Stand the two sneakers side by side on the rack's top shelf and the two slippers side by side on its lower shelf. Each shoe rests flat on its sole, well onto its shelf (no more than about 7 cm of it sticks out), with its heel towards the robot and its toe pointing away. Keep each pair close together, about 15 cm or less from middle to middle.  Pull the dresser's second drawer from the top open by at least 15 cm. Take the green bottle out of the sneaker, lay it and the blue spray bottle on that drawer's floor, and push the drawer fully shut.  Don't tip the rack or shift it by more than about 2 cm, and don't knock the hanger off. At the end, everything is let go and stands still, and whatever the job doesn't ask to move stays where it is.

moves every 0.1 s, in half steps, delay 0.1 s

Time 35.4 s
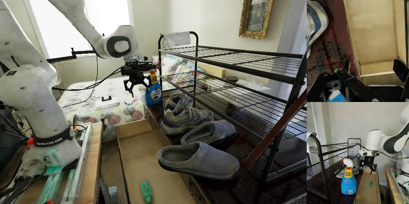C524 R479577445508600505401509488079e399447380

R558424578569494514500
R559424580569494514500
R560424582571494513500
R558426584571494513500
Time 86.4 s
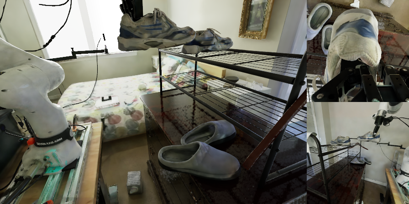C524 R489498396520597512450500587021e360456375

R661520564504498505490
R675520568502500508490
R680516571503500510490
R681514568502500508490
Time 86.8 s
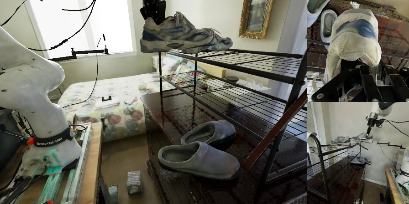C524 R508502403521597513449499586021e376450375

R681512568502500508490
R679512567502502506490
R679512567502502506490
R667514564502502506490
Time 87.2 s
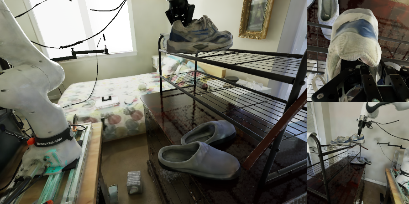C524 R532504411519597514449498586021e402447376

R656518561502502506490
R631522555502502508490
R608526549502500508490
R572526540501500508490
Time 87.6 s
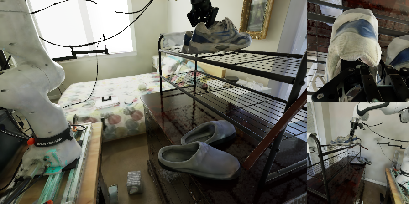C524 R553508417519597514449497586021e424451376

R546524533501500508490
R521516527500502506490
R507506523500502506490
R500500519
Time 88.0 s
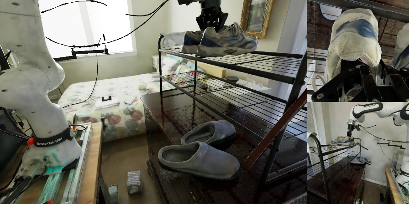C524 R561511420517597515449496586021e433454377

R497500516
R497502516497500505522
R497506516497500505522
R499506515499500504522
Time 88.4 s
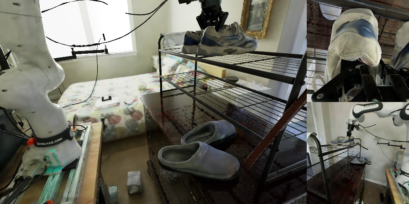C524 R561510421517597515449496586025e434455377

R497510511499500504514
R499514504
R500512500
R499508498
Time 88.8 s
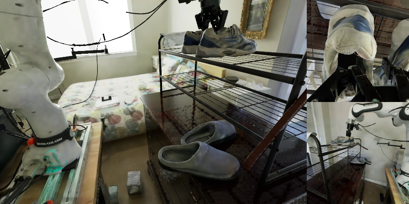C524 R560510422516598514449495586043e435455377

hold
hold
R497496499
R497498499
R497498499
R497500497
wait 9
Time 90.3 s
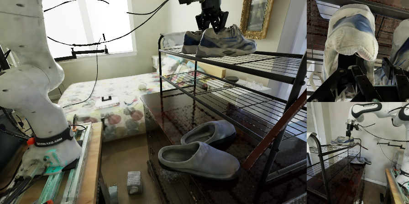C524 R561511422515598514449495586043e436456377

hold
hold
hold
hold
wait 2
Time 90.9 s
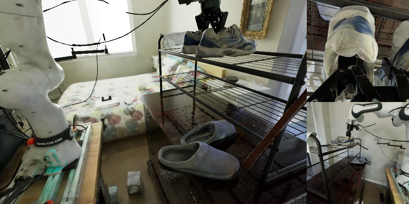C524 R560511422515598514450495586043e436455377

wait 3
R503456503
R505412503
R488376495
R474356490499502498500
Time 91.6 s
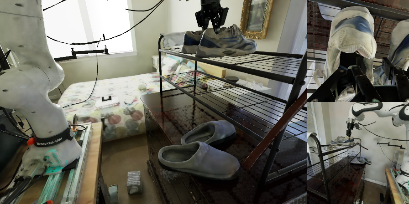C524 R560506421515598514450495586043e435455377

R438392463497512497500
R409434439492524496500
R385476415491534497500
R363502399488538495500
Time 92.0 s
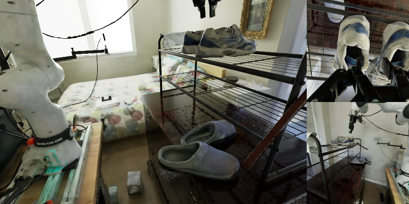C524 R552489416518598511454498589043e427452377

R360522396487540494500
R364536396489540491500
R379562404490536488500
R396582411494532487500
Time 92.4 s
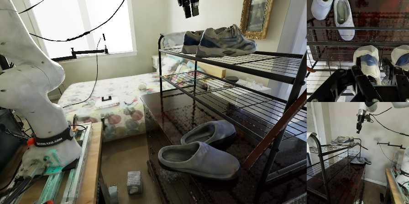C524 R533490400520598502471504596043e405447375

R421614422496528489500
R440634429500526487500
R455650437502524487500
R465656442502522487500
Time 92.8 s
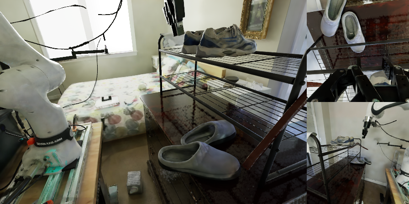C524 R521506388524597497484507598043e386447376

R468656447504520486500
R469652449505520488500
R472648450506520487500
R473644450506520487500
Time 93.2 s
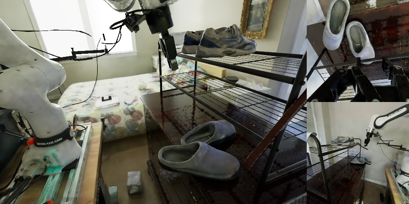C524 R516531379527596496493506600043e380449376

R474642452506520486500
R476640451506520486500
R478642452506520487500
R484644450507520489500
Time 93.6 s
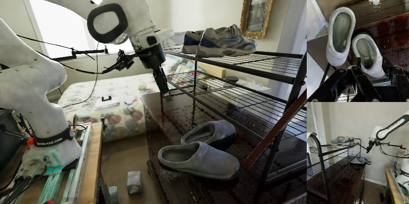C524 R510555370532595495502505600043e381449376

R488648449507520489500
R492650448508520491500
R504606465506514494500
R515562482505510496500
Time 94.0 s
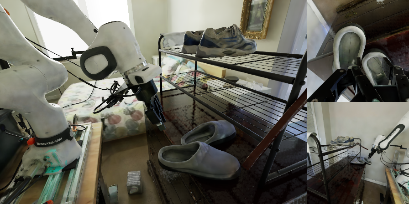C524 R503577362536593494511502599043e391447375

R528520495503506497500
R532496500503504495500
R532488500
R532486500
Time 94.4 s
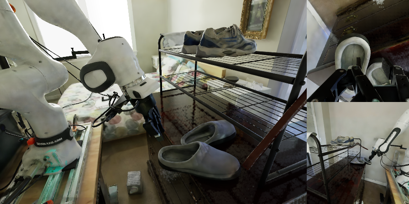C524 R503583361536593495513501599043e400446374

R528490502
R520496502
R509504503
R503506503
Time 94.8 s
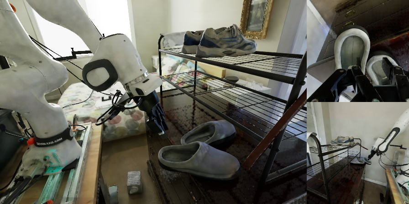C524 R506581361538592495514500599043e401446373

R499506503
hold
hold
hold
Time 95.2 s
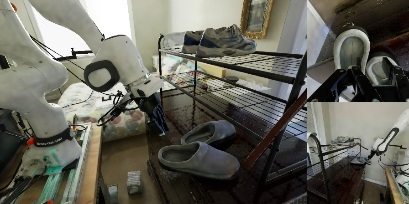C524 R506582361537593495514500599043e402447373

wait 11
R507528496
R515558495
R522586491
R528608489
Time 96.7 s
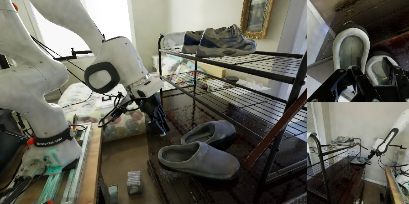C524 R507584361539592494514500599043e406447373

R531600492
R536584495e631536471
R532560500499496504500
R525540498499496504500
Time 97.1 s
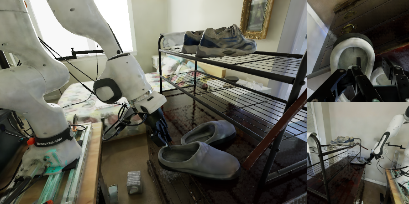C524 R509595360538592495516499599043e421450371

R518522492
R514512491
R510508493
R507510496
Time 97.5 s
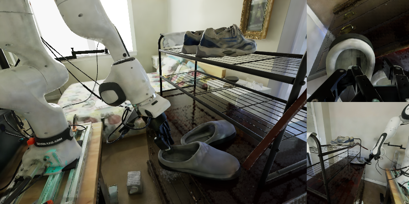C524 R511598360538593495516499599043e426451370

R505510496498496501460
R505510496499498503460
R504508499500498500460
R504504499500500500470
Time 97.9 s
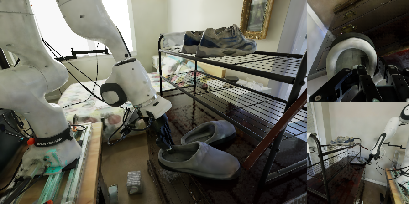C524 R511599359537593495514500599024e427452369

R501502502500500500480
R498500501500500500484
R498500501500500500484
R498500501500500500484
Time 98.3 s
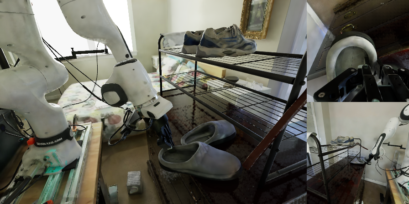C524 R512599359537593495514500599016e427452369

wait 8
R482474497
R465448494
R461424483499492498490
R460400475499484496490
R465386469501478496490
R469382474502474493490
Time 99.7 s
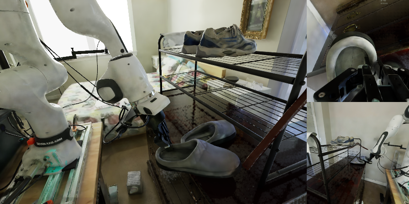C524 R509593356537593495510502599015e419449370

R464360467504464492490
R460338460505456490490
R457318451505448488490
R453306444504446486490
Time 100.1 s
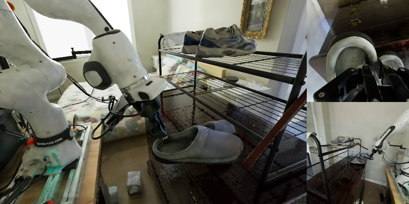C524 R506577349539592501493501600015e397447370

R463350462502460487490
R473402481501476489490
R481454500501486496490
R487486506500492500490
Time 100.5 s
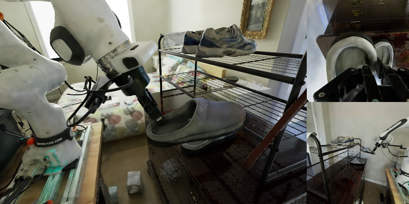C524 R503556342543590510476501597015e375450371

R489498504
R490498503
R492494501
R496492499
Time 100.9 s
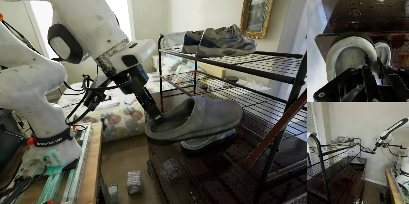C524 R501556343542590510474502596015e373451371

R498492501
R499492503
R499494504
R501496504
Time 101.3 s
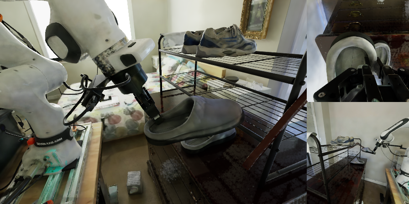C524 R501555342542590510473501596015e372451371

R501500504
hold
hold
hold
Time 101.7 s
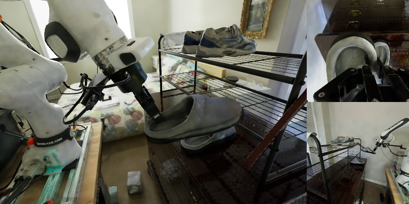C524 R501555343543590511473501596015e371451371

hold
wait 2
R546500519500494500490
R588500539501488502490
R629502555501484502490
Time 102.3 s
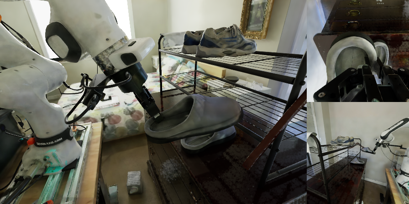C524 R502555345543590512471501596015e373451370

R658506561499482504490
R672514559500482506490
R678520557500482506490
R672524552500484506490
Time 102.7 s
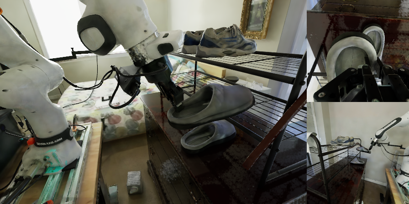C524 R519553355541590516462501592015e388448366

R663528549500486506490
R644530542500492506490
R630532540502496506490
R613534538504498507490
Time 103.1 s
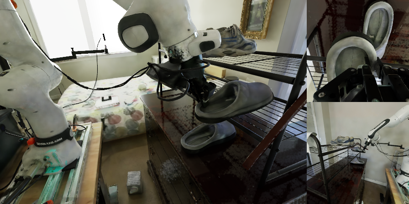C524 R540555361538591516456503590015e409447367

R599534535504500507490
R577536530504500507490
R557536526504502507490
R536530522506504505490
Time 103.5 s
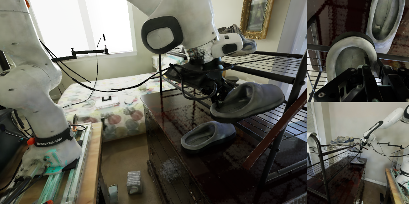C524 R551558364536592516454503589015e422450369

R525522519508504504490
R517516520508504504490
R514512519507504502490
R512512519507504502517
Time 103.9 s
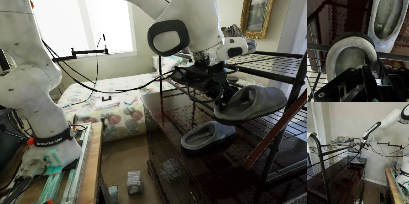C524 R554560364536592515454503589015e426451370

R510512520507504502517
R509512516505504503517
R507512508503502503508
R503510501
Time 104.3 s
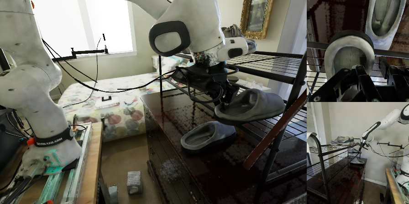C524 R555560366536592517455501589033e427451370

R501506497
R498502494
R496500495
R497500497
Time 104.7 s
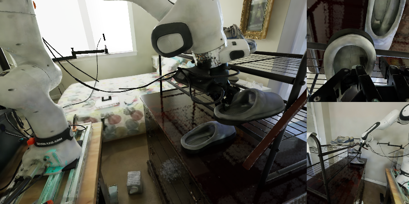C524 R556561367535592518455500589032e428452370

R496502499
hold
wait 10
R492480496
R486460494
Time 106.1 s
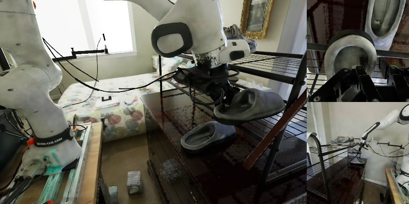C524 R556561366535592518455500589032e428452370

R456434499502494499500
R426412505504488499500
R395418514505482496507
R373432524506476494507
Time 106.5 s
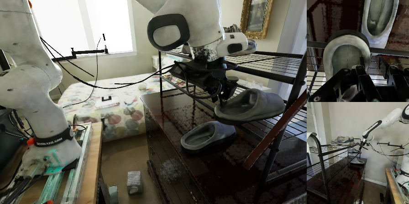C524 R551555367534592520453498588032e422450369

R376498525504478492507
R388556525502480493500
R409610523498486494500
R428640523496488493500
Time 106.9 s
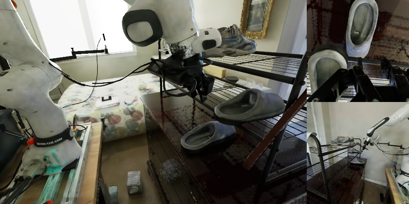C524 R535555371532591526445495584039e409447368

R440654523494490494500
R448656521494490494500
R473608509494494494500
R495560497492496494500
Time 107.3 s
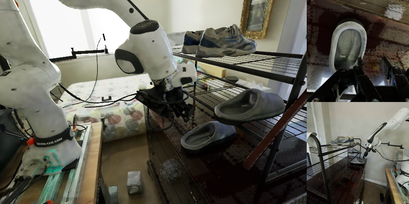C524 R522578375532591528442495581039e413448369

R514516491494496494500
R520492491495498491500
R523484493497498490500
R523484493498498492500
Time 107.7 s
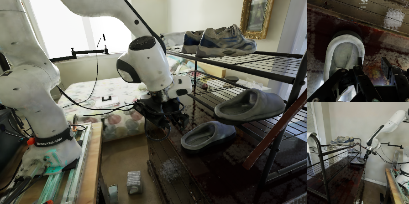C524 R520585375531591526441497581039e418449371

R518486496498498494500
R512490498
R504496499
hold
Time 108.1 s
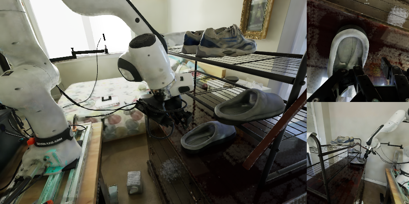C524 R523583375533591525440500580039e418449371

hold
hold
R508530506
R516560512
R526586515500502500500
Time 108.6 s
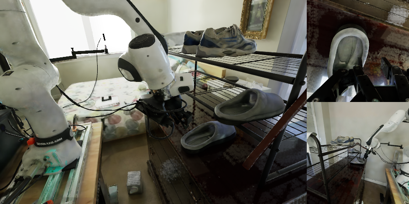C524 R523583375534590526441499580039e419449371

R535606516
R536596514
R535582512495500504500
R529554505
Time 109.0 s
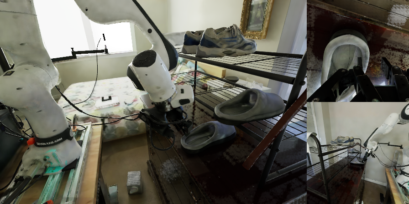C524 R525594378535590526441499581039e429452375

R522530503
R515514501
R511506501
R507506502
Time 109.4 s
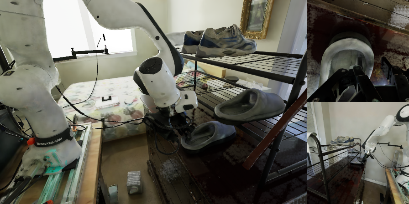C524 R528599378534591525441500581039e435455376

R505506503
R503508501501500502460
R502508499501500502460
R503506495501502502464
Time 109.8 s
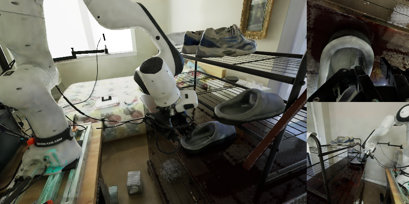C524 R528599379534590525441500581031e436455377

R503504495500502500474
R499502498500500500484
R498502501500500500484
R498502501500500500484
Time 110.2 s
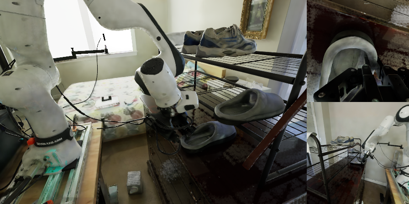C524 R529599378534590525441500581016e436456376

hold
hold
hold
hold
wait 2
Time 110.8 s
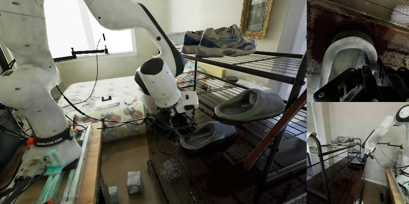C524 R529599378535590525442500581016e436456376

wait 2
R472488492
R447474485499500503490
R407460471499498504490
R370448460498496507490
R346436452501498508490
